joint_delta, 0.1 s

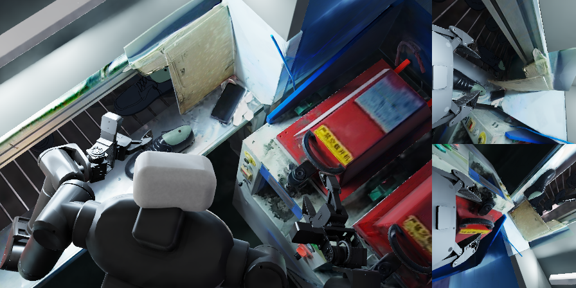R joints 61 -24 -53 -146 10 -16 43, 304 -317 318, 79 39 -48, 57 -17 80, 92. L joints 24 23 21 -158 63 73 31, 373 237 242, 80 -10 -59, -14 -99 -1, 92. Camera -113 -152 1530, 35 10 -93, 26 -96 0

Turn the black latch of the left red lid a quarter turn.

R513503506498503485487500
